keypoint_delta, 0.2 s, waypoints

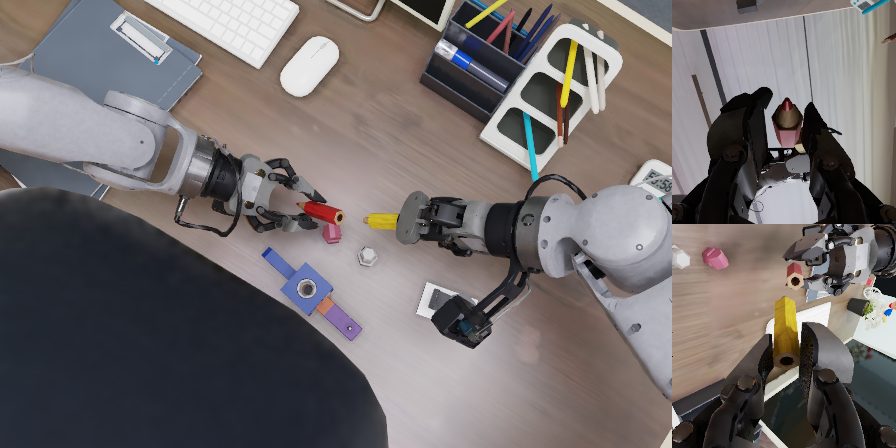R 84 705 127, -74 64 17, -61 -76 23, 19. L -28 792 161, 87 42 -25, 34 -16 93, 21. Camera 967, 0 98 18, 100 0 0

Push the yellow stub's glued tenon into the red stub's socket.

R491505504487484504509512496 L500501499492505482508494518
